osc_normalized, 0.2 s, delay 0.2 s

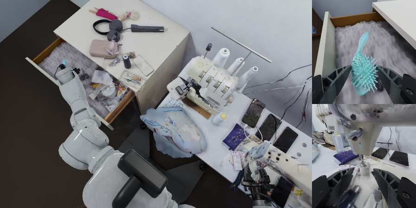R 389 -407 46, 80 52 -30, 54 -84 0, 49. L 189 788 -93, 18 59 -79, 96 -29 0, 59. Camera 94 -16 1044, 24 19 -95, 62 -78 0

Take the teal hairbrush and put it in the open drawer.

[0.031, 0.008, -0.020, 0.000, 0.000, 0.000, -0.28, -0.001, 0.003, -0.026, 0.000, 0.000, 0.000, 0.55]
